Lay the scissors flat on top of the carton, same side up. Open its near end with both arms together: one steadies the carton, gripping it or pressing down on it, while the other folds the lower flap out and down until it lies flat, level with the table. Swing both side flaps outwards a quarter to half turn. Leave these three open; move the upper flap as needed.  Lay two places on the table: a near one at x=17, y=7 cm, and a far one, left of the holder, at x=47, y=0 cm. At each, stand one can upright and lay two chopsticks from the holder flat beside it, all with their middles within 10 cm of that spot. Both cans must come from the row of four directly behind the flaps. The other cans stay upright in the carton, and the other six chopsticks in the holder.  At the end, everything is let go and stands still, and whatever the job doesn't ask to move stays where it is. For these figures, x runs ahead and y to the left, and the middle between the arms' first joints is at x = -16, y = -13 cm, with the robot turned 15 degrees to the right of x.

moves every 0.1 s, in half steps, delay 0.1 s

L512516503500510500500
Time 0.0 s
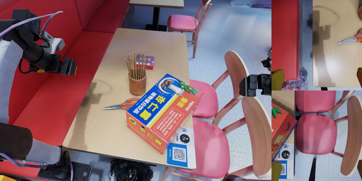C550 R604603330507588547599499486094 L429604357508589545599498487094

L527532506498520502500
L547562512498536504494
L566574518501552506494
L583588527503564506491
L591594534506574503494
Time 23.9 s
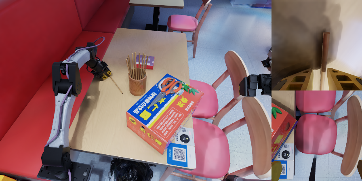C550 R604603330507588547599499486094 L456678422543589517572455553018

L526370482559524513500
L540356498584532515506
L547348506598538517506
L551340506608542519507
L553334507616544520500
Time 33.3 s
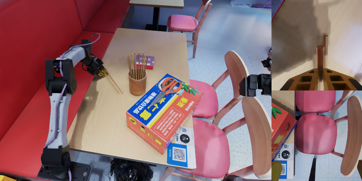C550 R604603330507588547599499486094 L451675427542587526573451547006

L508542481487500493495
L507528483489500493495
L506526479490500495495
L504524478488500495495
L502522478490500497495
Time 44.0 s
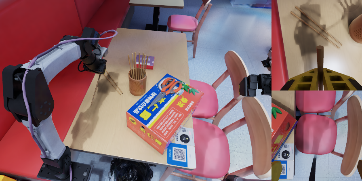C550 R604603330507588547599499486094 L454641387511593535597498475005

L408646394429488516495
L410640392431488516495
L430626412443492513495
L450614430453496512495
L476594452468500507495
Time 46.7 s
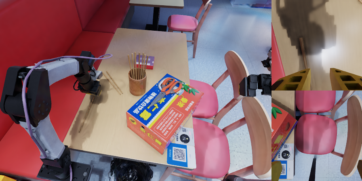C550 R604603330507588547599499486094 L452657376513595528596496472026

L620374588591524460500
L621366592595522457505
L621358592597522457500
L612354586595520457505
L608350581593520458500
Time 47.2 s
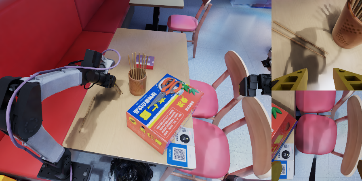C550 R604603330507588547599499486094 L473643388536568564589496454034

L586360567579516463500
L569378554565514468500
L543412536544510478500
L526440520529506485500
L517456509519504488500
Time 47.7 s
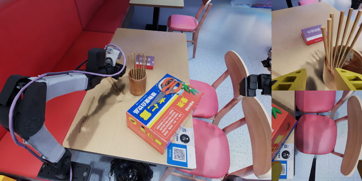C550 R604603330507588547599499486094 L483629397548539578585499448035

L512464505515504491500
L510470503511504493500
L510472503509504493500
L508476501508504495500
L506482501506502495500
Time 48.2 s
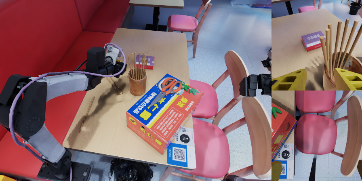C550 R604603330507588547599499486094 L484626398550535579585500447035

L504486500
L502490500
L502494500
L500496500
L500496500
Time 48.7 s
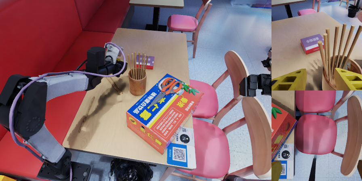C550 R604603330507588547599499486094 L485625398551533579584499446035

L498496500
L498496500
L498496500
L498496500
L498496500
L498496500
L498496500
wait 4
L507508505507502489500
L515518513512502479500
L522532518515502471500
L526552522515502467500
L526548524515502467500
L526532522517504466500
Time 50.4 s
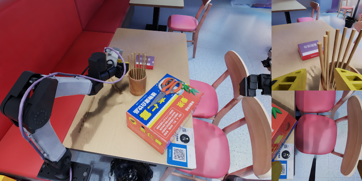C550 R604603330507588547599499486094 L488631401554520582584491446036

L524508520516504473500
L522500516514504481500
L519502514509502489500
L522506518505502493500
L522510522
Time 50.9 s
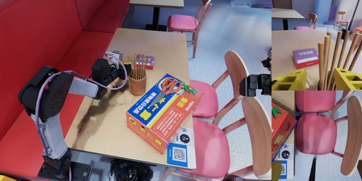C550 R604603330507588547599499486094 L491631404557508582582485445036

L518512522
L512518517
L509522509
L507524505
L507524505
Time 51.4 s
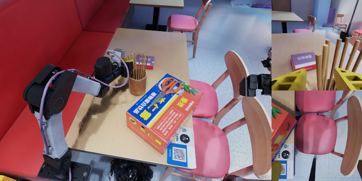C550 R604603330507588547599499486094 L493630406557506582581485444036

L505524506
L505522506
L504520504
L502508502
hold
L500496502
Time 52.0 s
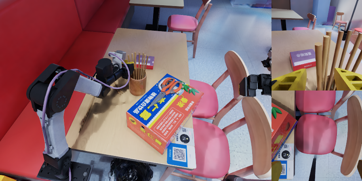C550 R604603330507588547599499486094 L494633407558507581581484444036

hold
hold
hold
hold
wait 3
L498502500500500500486
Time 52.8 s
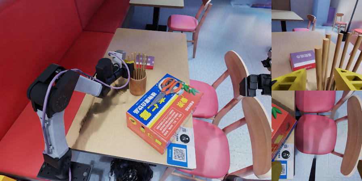C550 R604603330507588547599499486094 L494633407558506581581484444036

L498502500500500500486
L498502500500500500483
L500500498500500500490
L500500498500500500490
L500500498500500500494
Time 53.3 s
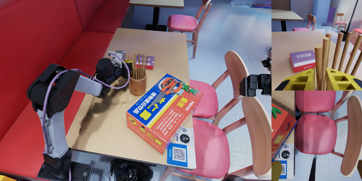C550 R604603330507588547599499486094 L494633407558507581581484444010

L500500500500500500490
L500500500500500500493
L498500500500500500495
L500500500500500500495
L500500498500500500495
L503486490496500502495
L504472482494500503495
L504442480492500503495
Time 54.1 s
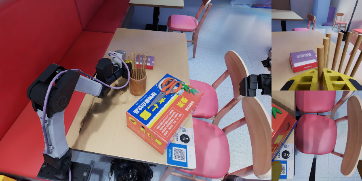C550 R604603330507588547599499486094 L494633407558508581581484444005

L504414480492500503495
L501386484494498503495
L499376488494498503495
L497376488492498505495
L495382488490498505495
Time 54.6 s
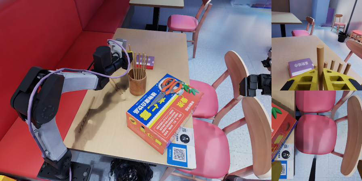C550 R604603330507588547599499486094 L496611405558506581581484443005

L495402488488498505495
L495420486488498505495
L490462479473498514495
L486494473460498524495
L475514468450498530495
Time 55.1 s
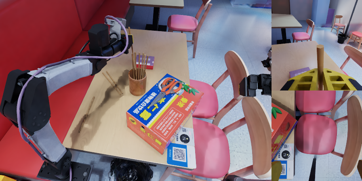C550 R604603330507588547599499486094 L496594405557514581582483445005

L469524465447498535495
L450546474441496537495
L435568488435494540495
L411612498423490543495
L395648495414488546496
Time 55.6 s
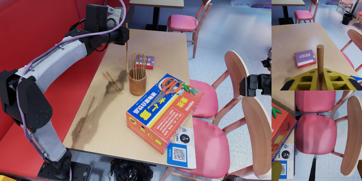C550 R604603330507588547599499486094 L489593406550543575586482453005

L394676457412490546496
L397680421415492542496
L402674392421492539496
L406668386429492536496
L403658384433492534496
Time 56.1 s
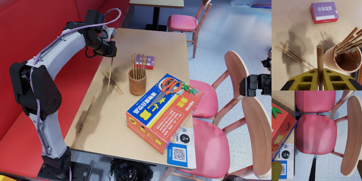C550 R604603330507588547599499486094 L471625398530583547594484469005

L403642384439492534496
L404626388443492531496
L404624388445492531496
L406622390445492531496
L408626390443492531496
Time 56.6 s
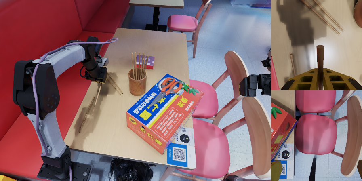C550 R604603330507588547599499486094 L455653381512598516598492480005

L426622412450494526496
L443620429458496522496
L468598457471498515496
L484580479483500510496
L491558487490502505496
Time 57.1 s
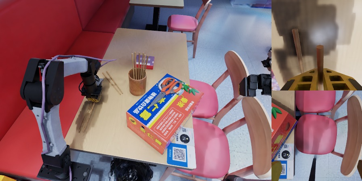C550 R604603330507588547599499486094 L447675372501600496599498485005

L490546483492502505496
L490528477490500505496
L490516473488500505496
L489510471488500505496
L490510473488502505496
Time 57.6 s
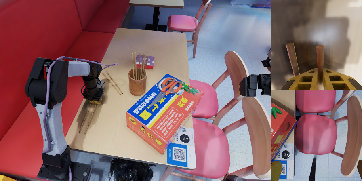C550 R604603330507588547599499486094 L447679373501600497599499485005

L489510471488502505496
L489510471488502505496
L490508473488500505496
L492506479490500503496
L495502484492500503496
L495502484492500503496
L495502484492500503515
L495502484492500503515
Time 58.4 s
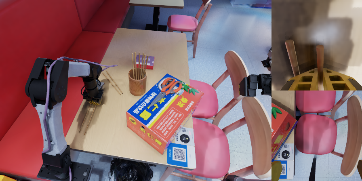C550 R604603330507588547599499486094 L446680372500600496599499485007

L495502484492500503511
L495502486494500503500
L495502486494500503500
L495502488494500503500
L492478483494500501500
L490454479
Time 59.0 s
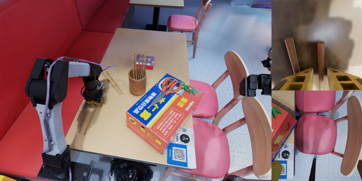C550 R604603330507588547599499486094 L446680371499600493599500485018

L506420475500514498500
L522388478510526497500
L556368479520550494500
L584366476524570494500
L602376471521582492500
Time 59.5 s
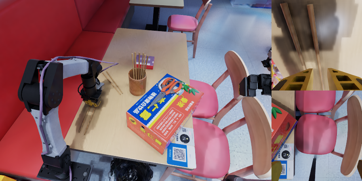C550 R604603330507588547599499486094 L450666362495600492594502466018

L601384467519586492500
L595384465519586492500
L595382465519586492500
R481512508496494500491 L597380465521586492500
R459526516492490501491 L597384463519586490500
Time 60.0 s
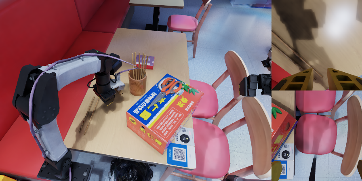C550 R603603331507588547599499487090 L470648354494600501561504421018

R424550529486482499480 L595396459519586490500
R403570539482478500484 L595406457517586490500
R390582550478476498473 L596424455517588490512
R387586556478476498481 L598436455517588488512
R385586558480476496472 L601452457517588488515
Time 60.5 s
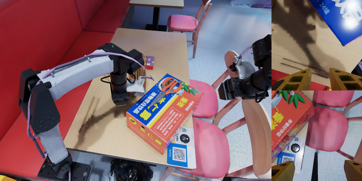C550 R581616337497594535600500509052 L488635344498599510509510401029

R383586559480476496481 L603460459517588488509
R386584554482476496474 L609466462515588489514
R388582554482478498483 L613468464515590487509
R416572546488484499486 L619482459513582487511
R439566538494488501494 L625496455513576485507
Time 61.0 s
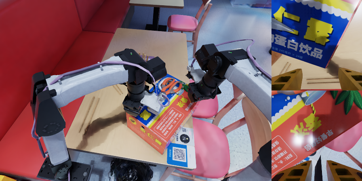C550 R558634346494598518596500529015 L505633333503599514455513412049

R468560523 L619518461511552483500
R485562511 L610534470508530481500
R492560505 L585534486506514479500
R492552505 L562534499506506479500
R493544507 L543524504504502480500
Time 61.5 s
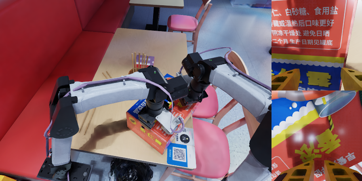C550 R555645348494598518595500531012 L519643326505599514435514425053

R492542505 L539514505504500480500
R494532503 L539500505504500480500
R494532503 L539500505502500482500
R494532503 L539500505502500482500
R494532503 L539500505502500482500
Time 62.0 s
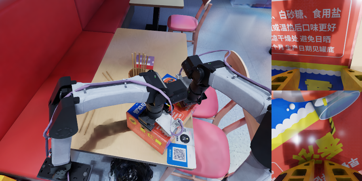C550 R555646348493598519595500531012 L518644326506599515435515425053

R494532503 L539500505502500482500
R494532503 L539500505502500482500
R494532503 L539500505502500482500
R494532503 L539500505502500482500
R494532503 L534500495502498482500
R494532503 L531498485502496482500
R494532503 L524498480502496482500
R494532503 L516500475501496484500
R494532503 L511502469499498484500
R494532503 L505504461495498486500
R494532503 L502506456493500489500
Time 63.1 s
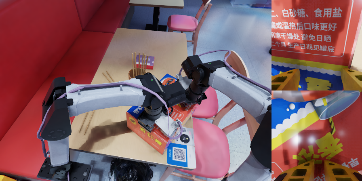C550 R555646348493598519595500531012 L518644326510597522438524426053

R494532503 L498508450489500493500
R494532503 L493510446486502495500
R494532501 L489512447486502495500
R494532501 L492510453485500493500
R494532501 L496508460489498491500
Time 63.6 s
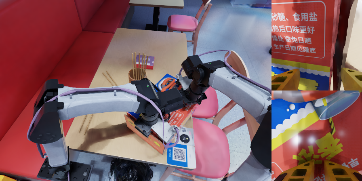C550 R555646348493598520595500531012 L514645320509597521436522426053

R494532501 L505506471491498491500
R494532501 L514502481493498489500
R494532501 L521500488493498487500
R494532501 L525498490495498484500
R494532501 L525498490495498484500
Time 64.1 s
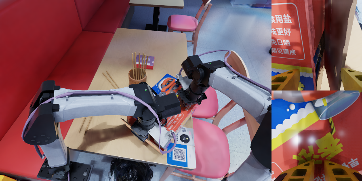C550 R555646348493598520595500531012 L512646317507598519436519426053

R494532501 L527496490495498484500
R494532501 L527496492497498484500
R494532501 L528496494497498484500
R494532501 L523486488497498484500
R494532501 L517478482497498484500
R494532501 L517478482497498484500
R494532501 L519478484497498484500
R494532501 L510482477496498482500
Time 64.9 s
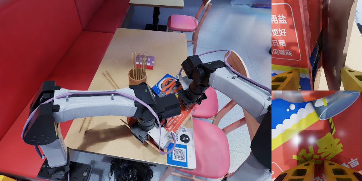C550 R555646348493598520595500531012 L511646316506598518436518425053

R494532501 L501486466496498482500
R494532501 L496500460500498480500
R494532501 L496512460502498478500
R494532501 L499528464508498473500
R494532501 L514528475515498465500
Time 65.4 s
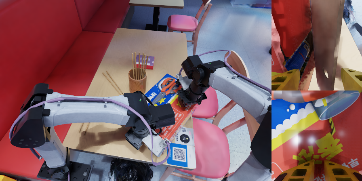C550 R555646348493598520595500531012 L504653310504598519435517426053

R494532501 L535518491522498454488
R494532501 L552510501525498448488
R494532501 L559504509527496445466
R494532501 L561500509527496445472
R494532501 L552494495527498443483
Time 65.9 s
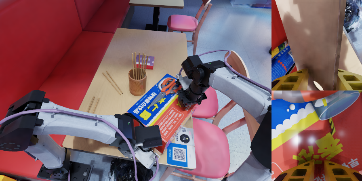C550 R555646348493598520595500531012 L503659309518591536439540431019

R494532501 L532522475524502454494
R494532501 L515536463522504458500
R494532501 L506544451521506460500
R494532501 L506548449513506463500
R494532501 L506550451507508469507
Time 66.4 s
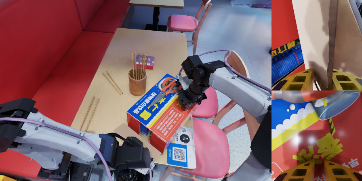C550 R555646348493598520595500531012 L501664307537571560452570447017

R494532501 L508546453479508492521
R494532501 L510542455451506514521
R494532501 L517524460430504528538
R494532501 L525494466422498531527
R494532501 L527486467419500535536
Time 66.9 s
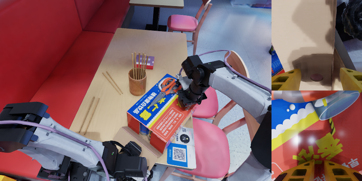C550 R555646348493598520595500531012 L500671303526586544444551435063

R494532501 L515488469418504543523
R494532501 L505508469427506541515
R494532501 L499536468437506534500
R494532501 L492538461454508520500
R494532501 L503528462466508507500
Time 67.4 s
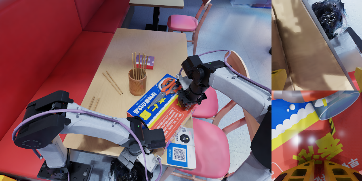C550 R555646348493598520595500531012 L499676302496599510438505422089

R494532501 L519516470475506494500
R494532501 L526516478481502490500
R494532501 L527508486487500487500
R494532501 L529502489491500485500
R494532501 L529498489491500485500
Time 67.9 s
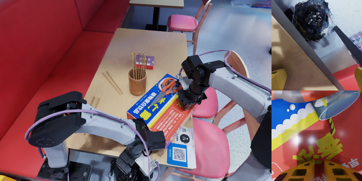C550 R555646348493598520595500531012 L497680300492600502437497423089

R494532501 L527498490491500487500
R494532501 L527498490491500487500
R494532501 L527498490491500487500
R494532501 L529498489491500485500
R494532501 L529498489491500485500
R494532501 L522478480496498480500
R494532501 L515456471500494476500
R494532501 L521448466506472459500
R494532501 L533442469509452445500
R494532501 L548452478512432435500
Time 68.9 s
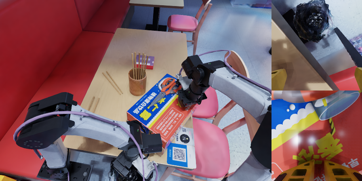C550 R555646348493598520595500531012 L494676296500600505443504418089

R494532501 L559458485512422429500
R494532501 L569462490511416425500
R494532501 L574460493509414423500
R494532501 L580458499509410419500
R494532501 L583458503509408419500
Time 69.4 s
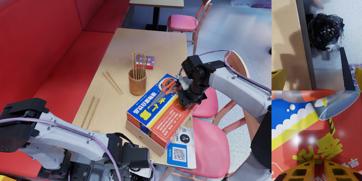C550 R555646348493598520595500531012 L497675293522595523486526404089

R494532501 L583460509507408417500
R494532501 L581462513505406417500
R494532501 L576472517505406419500
R494532501 L572478520503406421500
R494532501 L574476520503406419500
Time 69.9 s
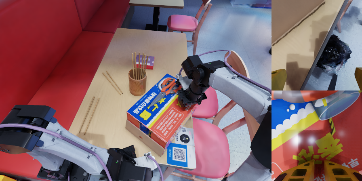C550 R555646348493598520595500531012 L504676294533581548543532416089

R494532501 L580468519503408415500
R494532501 L584464517505412415500
R494532501 L578466519507418417500
R494532501 L569474526512440429500
R494532501 L557478533519462442500
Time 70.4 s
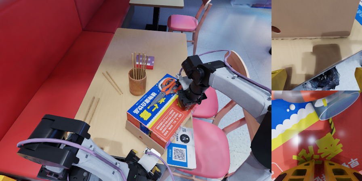C550 R555646348493598520595500531012 L514677298530566569586514450089

R494532501 L542476524514478459500
R494532501 L539470513509488465500
R494532501 L537468505503492470500
R494532501 L534470503502494474500
R494532501 L530474501500496478500
